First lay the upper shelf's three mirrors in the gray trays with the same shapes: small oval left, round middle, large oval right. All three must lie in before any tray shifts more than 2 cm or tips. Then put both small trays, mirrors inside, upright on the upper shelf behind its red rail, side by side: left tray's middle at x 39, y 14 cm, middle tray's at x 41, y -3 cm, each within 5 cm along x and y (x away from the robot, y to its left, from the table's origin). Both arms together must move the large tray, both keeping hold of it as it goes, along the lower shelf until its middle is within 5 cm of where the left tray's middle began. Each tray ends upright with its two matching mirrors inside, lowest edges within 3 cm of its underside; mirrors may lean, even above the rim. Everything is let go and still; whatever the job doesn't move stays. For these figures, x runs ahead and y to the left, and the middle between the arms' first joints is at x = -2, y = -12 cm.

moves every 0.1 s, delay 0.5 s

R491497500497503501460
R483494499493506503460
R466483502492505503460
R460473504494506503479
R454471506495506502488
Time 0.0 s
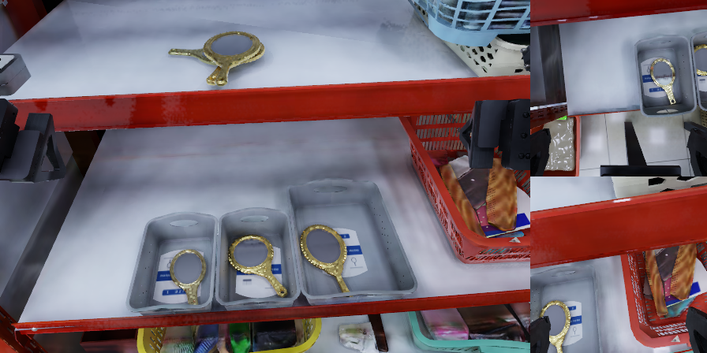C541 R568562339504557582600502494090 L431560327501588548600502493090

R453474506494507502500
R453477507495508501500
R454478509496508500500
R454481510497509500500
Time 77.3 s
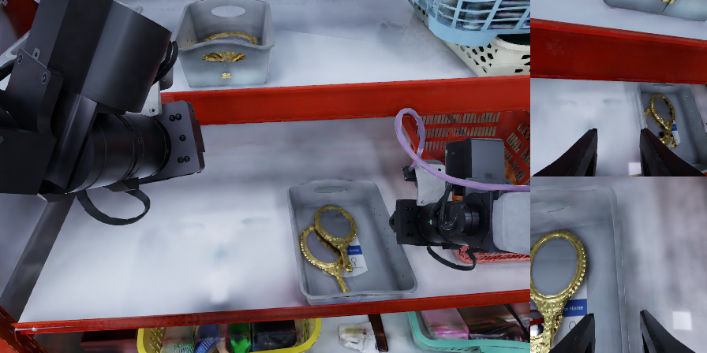C541 R554618353487575565599514503030 L477563338519559578597477494027

L536543522499496498500
L538545526498497499500
L535546528498498500500
L534542528498498499500
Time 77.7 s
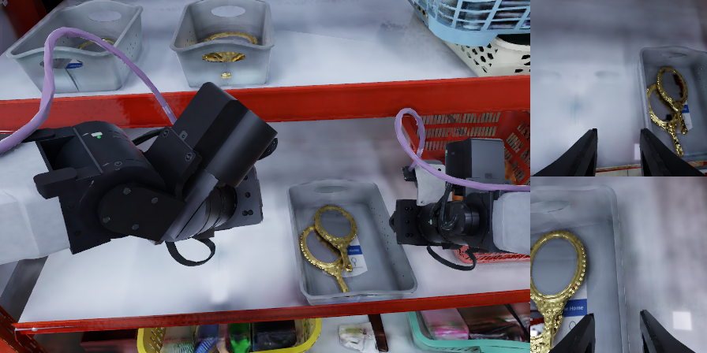C541 R554618353487575565599514503030 L489585339515569571598482498027

L528530525499498498500
L522523522500498499500
L511511515
L504503510
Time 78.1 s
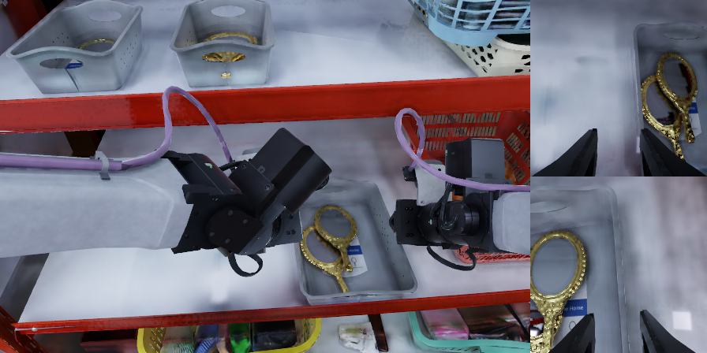C541 R554618353487575565599514503030 L500603344510574567599485501027

L500497506
L499496505
L498496505
L498496504
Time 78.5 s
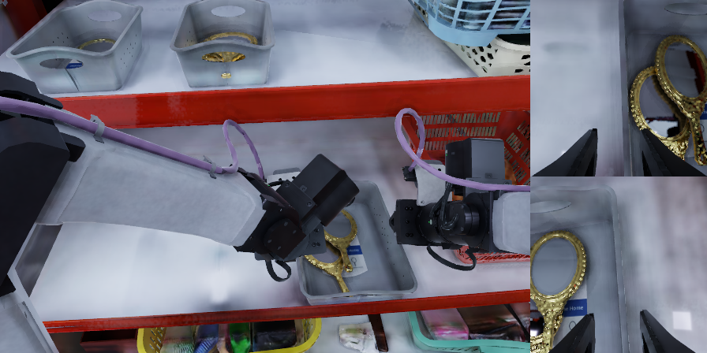C541 R554618353487575565599514503030 L508617349508577563599488501027

L498497504
L498498502
L498499501
L498500501
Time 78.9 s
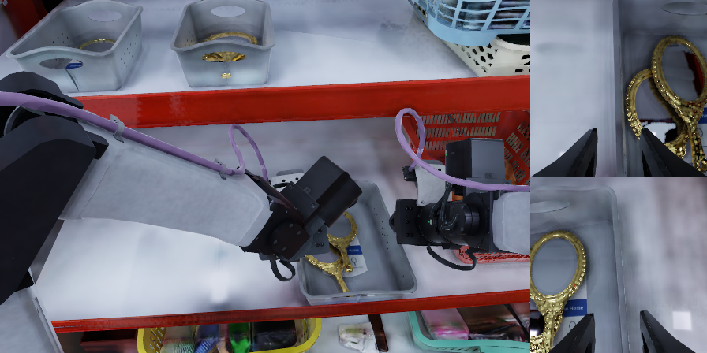C541 R554618353487575565599514503030 L509618350509576564599488501027

L498500500
L498500500
L498500500
hold
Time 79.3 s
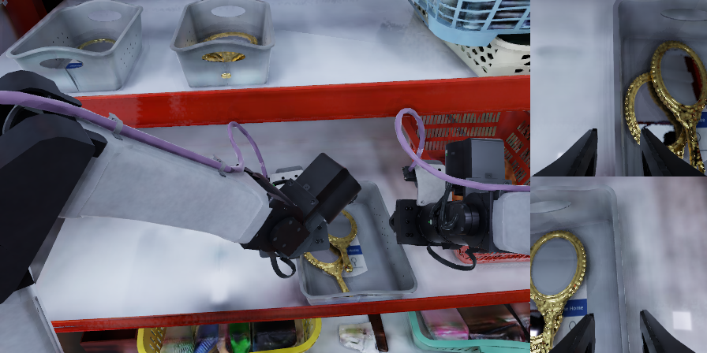C541 R554618353487575565599514503030 L509617351509576564599487502027

R499509503501499500500 L500509502
R498516505 L502516505
R498517505 L502517505
R497518503501498501500 L503518504
R498513504503498500500 L504514503
R497513504504498500500 L504515503
R497512503503498500500 L502516501
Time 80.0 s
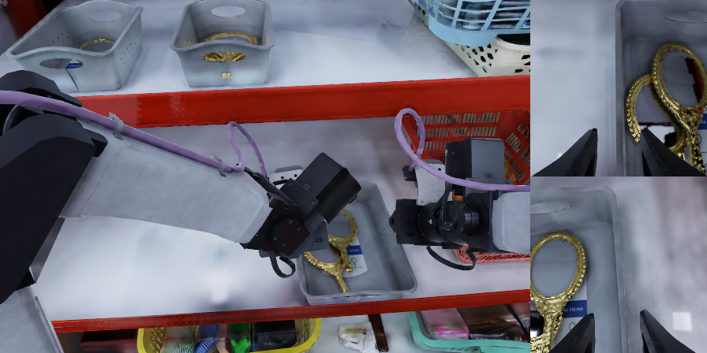C541 R554618353487575565599514503030 L509618352508576565599487503027

R497508503503498500500 L500513500
R497506504503498500500 L499513499
R497507503502498501500 L498514498
R497511501 L497517498
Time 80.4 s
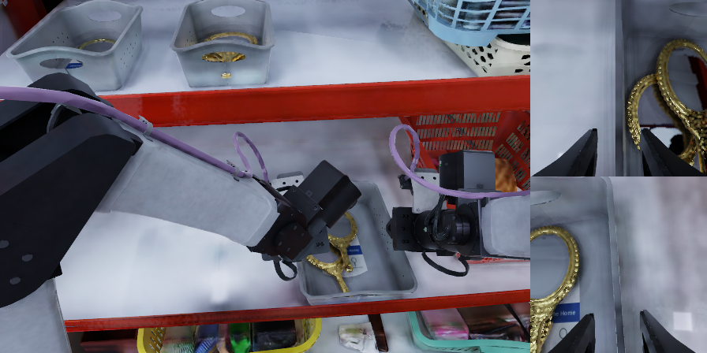C541 R554624354487575565599514504030 L510622353507576565599487503027

R497511499501498501500 L497517497
R496508498 L497513497
R497504499 L498510497
R497502500 L498508497
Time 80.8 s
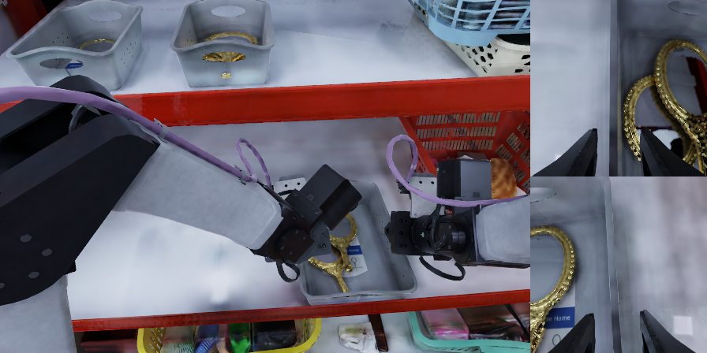C541 R554626355487573567599514504030 L511624354508575565599486504027

R497503499 L497508497
R497504498 L497509496
R497504498 L497509496
R498503498 L497508497
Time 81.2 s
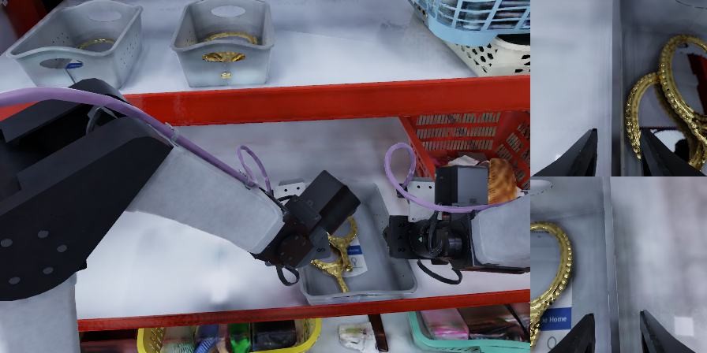C541 R554628355487573567599514504030 L511626354508575565599486504027

L499505498
hold
hold
hold
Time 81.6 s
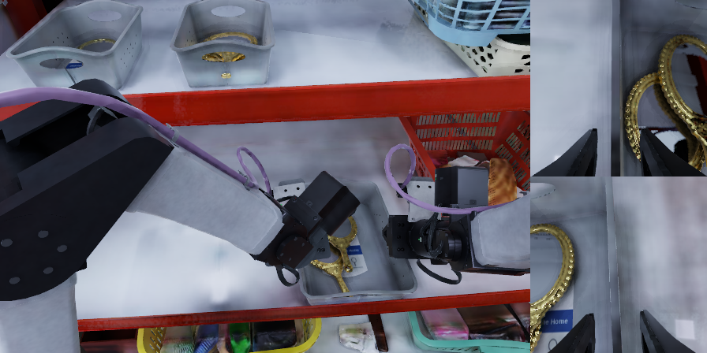C541 R554629355486572568599514505030 L511627354508575565599486504027

hold
hold
R500500500500500500470 L500500499499500500473
R500500500500500500470 L500500499499500500473
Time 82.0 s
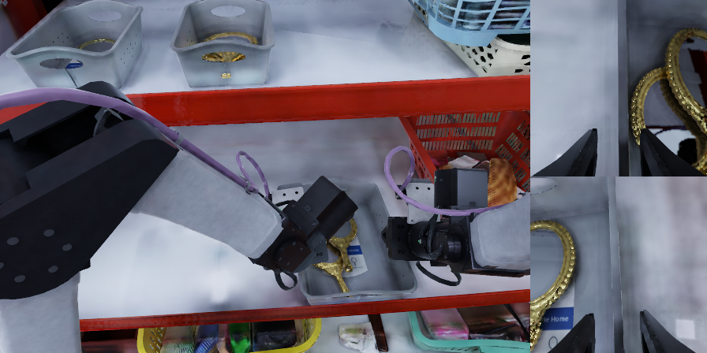C541 R553629355485572567599514506030 L510628354508576565599487503027

R500500500500500500489 L500500499499500500490
L498501498
L498501499
L498501499
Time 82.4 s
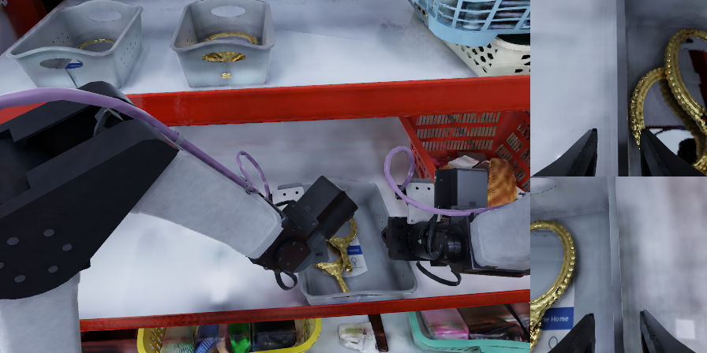C541 R553629355485572567599514506021 L510628354508576565599487503019

L498501499
L499501498
R497497501499502499496 L494497500499502501497
R493494502499504499496 L489493502500503501497
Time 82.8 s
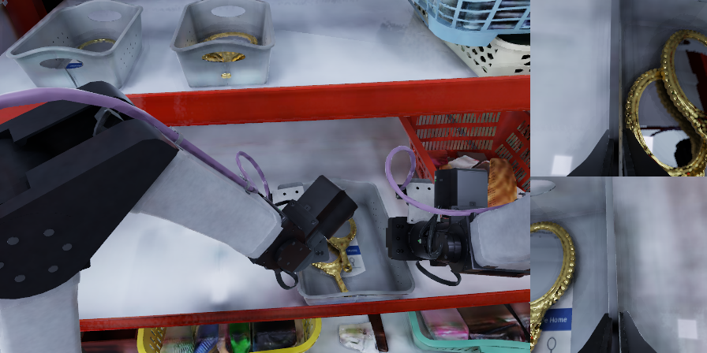C541 R553629355485572567599516505005 L510628354509575565599486503004

R478494502500506499496 L474492502500504501497
R464493503500507499496 L460492500501504500497
R453494501501506500496 L450493499501504501497
R452494500501507499496 L449493499502505501497
R452494501501507499496 L448495499502506502497
R451494502501506499496 L447495499502507502497
R450494503502505499496 L447495500503507502497
R450495502502505498497 L448495499503508503497
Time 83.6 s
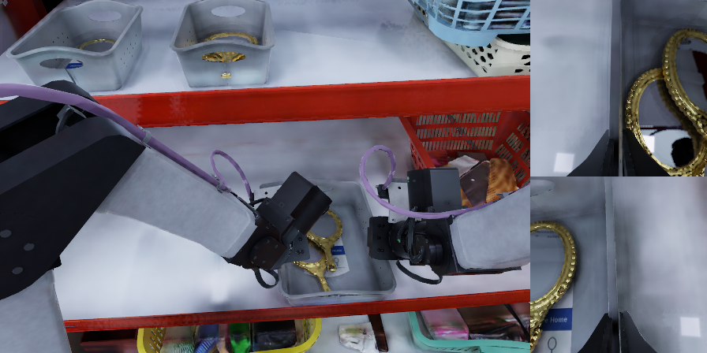C541 R543629355485573567599516505005 L501628354509577564599486504004

R450495502501505498496 L448496499503508503497
R450495502501505497497 L448495499503509503497
R451495501501505497497 L449495499503509503497
R451495500501505497497 L450495499503510504497
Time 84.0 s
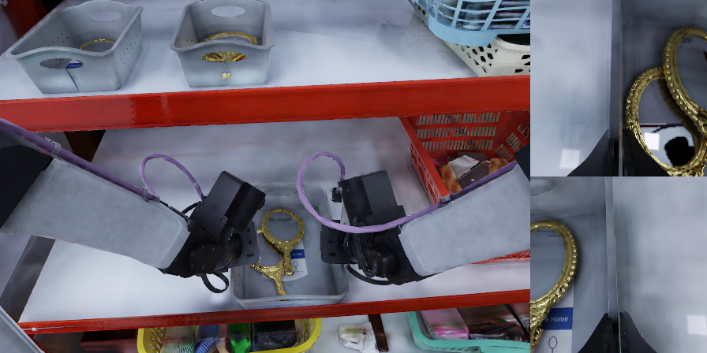C541 R524629353484573566598517505005 L482628353509578562599485504004

R453495500502504497497 L452495500504509504497
R454495501502504497497 L453495500504508504497
R462494501502503497497 L460495501505506504497
R468493502503503498497 L466494503505504504497
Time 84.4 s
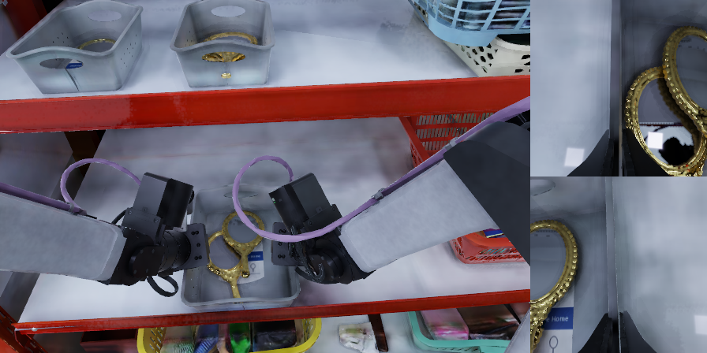C541 R504629353483574566598517506005 L462628352510578562599484504004

R482497501503502498497 L479498502504504504497
R490500501502502498497 L488502502504503504497
R498499502502502497497 L495501503504503504497
R499499502502502497497 L497501503503502504497
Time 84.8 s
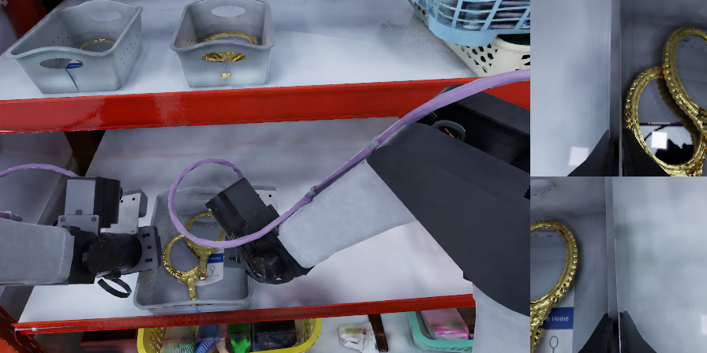C541 R486629352483574565598518506005 L444628351510578562599484505004

R499499502502502497497 L497501502503502504497
R500499502502502497497 L497501502503502504497
R500499502502502497497 L497501502503502504497
R500499502502502497497 L497501502503502504497
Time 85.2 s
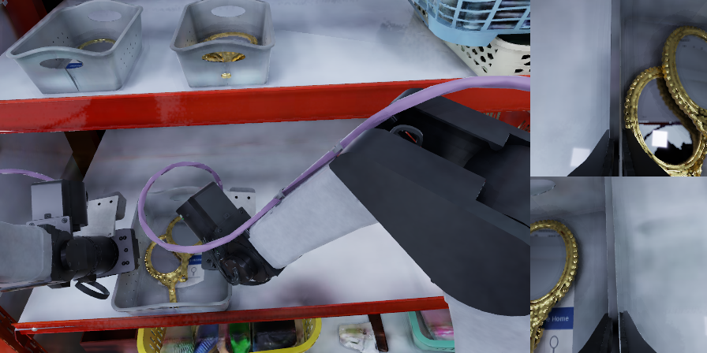C541 R479629352482573566598518507004 L437628351510577563598483505004

R500499501502502497497 L497501502503502504497
R501499501502502497497 L498501502502502504497
L499501501502502505497
L499501501502502505497
L497501501502502504497
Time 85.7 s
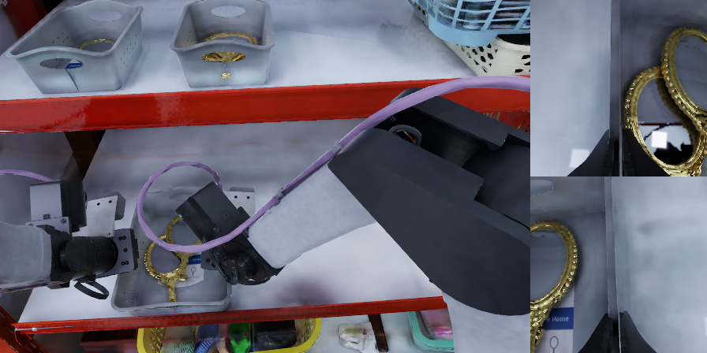C541 R479629352482573566598518506004 L437628351510577563598483505004

L497501501502502504497
L497501501502502504497
L499501501502502504497
L499501501502502504497
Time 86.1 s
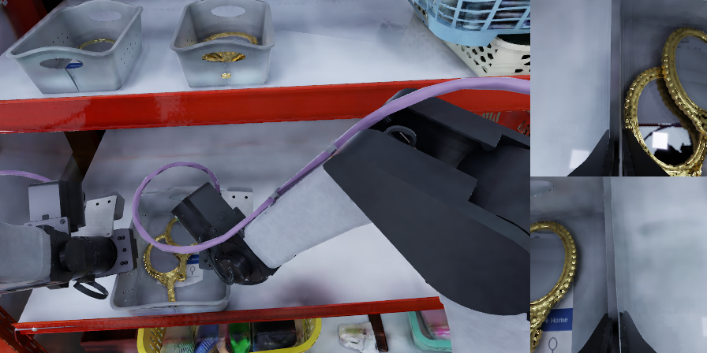C541 R479629352484573567599516506005 L436628351510577563598483505004

L498501501502502504497
L497501501501501504497
R501500501500500500527 L498501501501502504527
R501500501500500500527 L498501501501502504527
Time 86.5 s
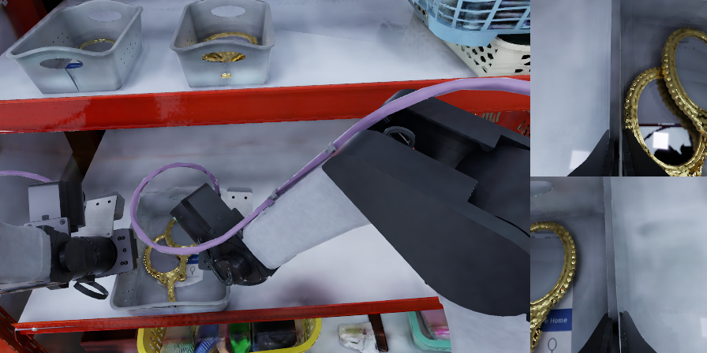C541 R479629352485573567599515505005 L436628351510577564598483505004

R500499501499500502519 L498500501502501503519
R498498500498500504500 L500495505503500501500
R497498499498500505500 L500492507504499499500
R496499498498500505500 L501492507504499499500
R500492494496500503500 L502489497499499498500
R504485490495500501500 L503486487495500497500
R507470485496501500500 L503474480494500497500
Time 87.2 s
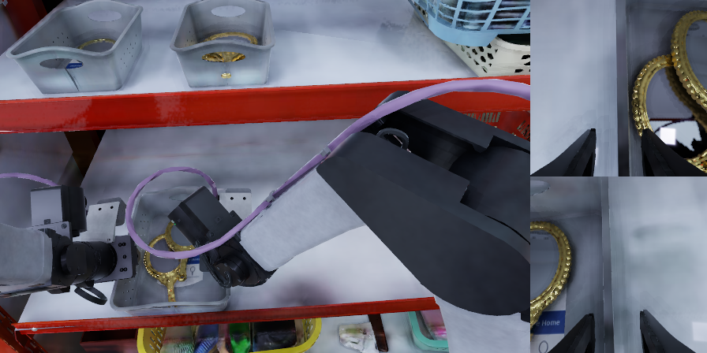C541 R480629353488572569599511506030 L435631349508578562599488503029

R507457482 L502467476493501496500
R507452479 L501465473494501496500
R508455476500501502500 L499467469494501497500
R507464477500501502500 L499472472496501498500
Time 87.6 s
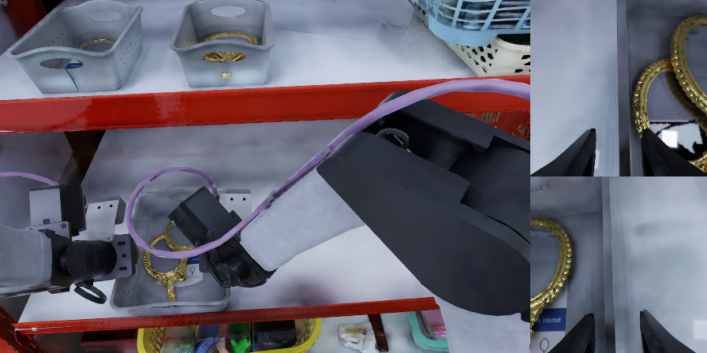C541 R480630352488573567599511506030 L435629350507578563599489503029

R507470480501501502500 L497473478499500498500
R507483488 L499484485
R506491493 L502493490497501497500
R506497497 L505499494497502497500
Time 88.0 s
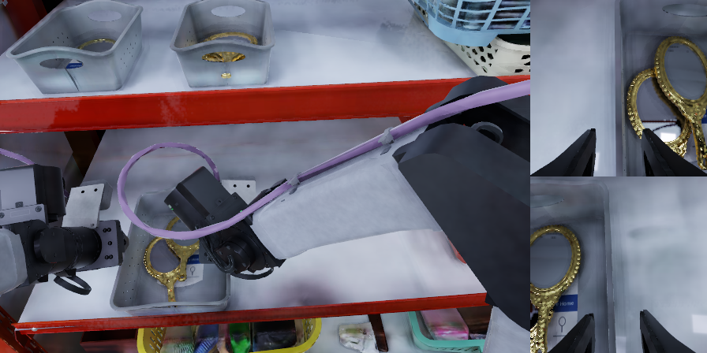C541 R481617347486574566599513506030 L434616346507576565599489503029

R505498498 L504498496498502498500
R504497499 L503497498
R504497499 L502496499
R503497500 L502496500
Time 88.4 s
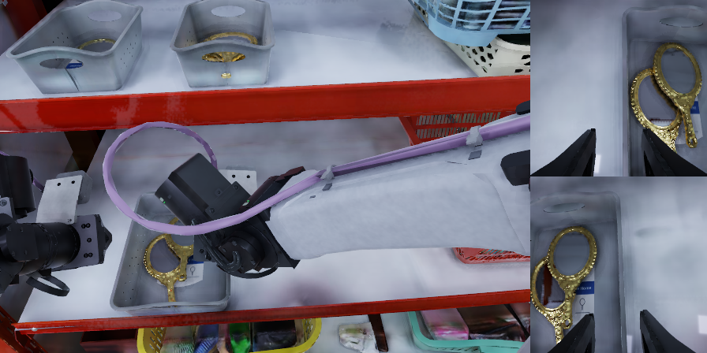C541 R481608342483573567598516507030 L432608341505575566599489504029

R502497500 L501496500
R502499499
hold
hold
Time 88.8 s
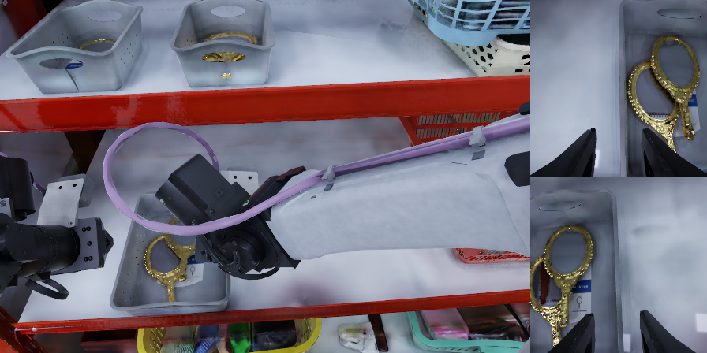C541 R482609341485573566599515506030 L433609340507576564599488503029

R501502499
R501502500
hold
hold
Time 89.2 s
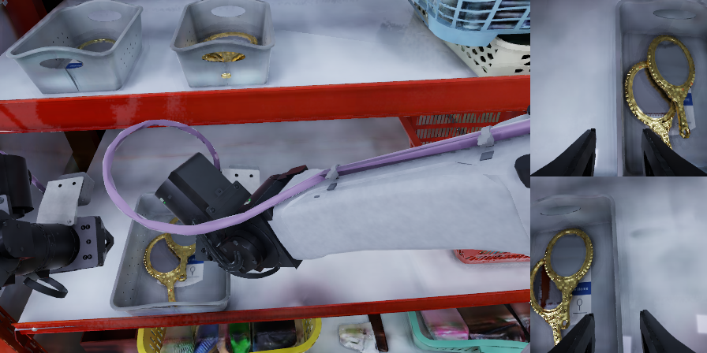C541 R483607341485572567599515505030 L433608340508576564599487503029

hold
hold
hold
hold
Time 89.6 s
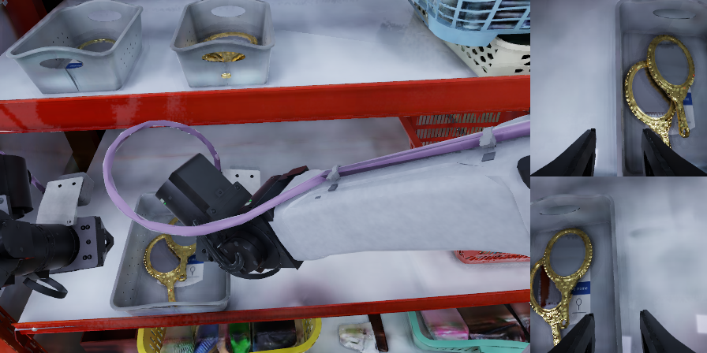C541 R483608341485572567599515505030 L433608340508576564599487503029

hold
hold
hold
hold
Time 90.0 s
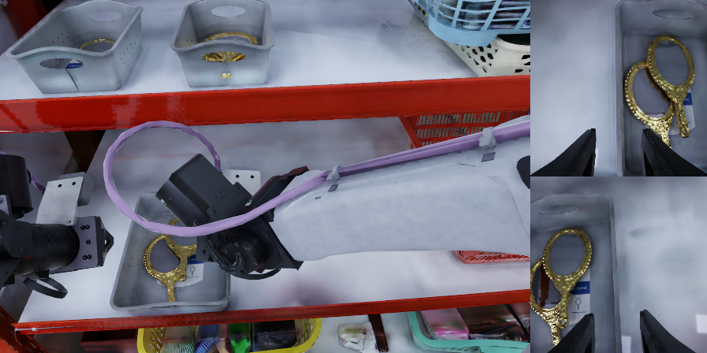C541 R483608341485572567599515505030 L433608340508576564599487503029

hold
hold
hold
hold
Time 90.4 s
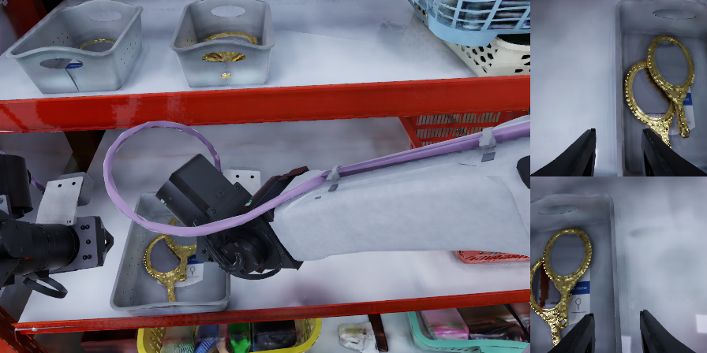C541 R483608341485572567599515505030 L433608340508576564599487503029

done
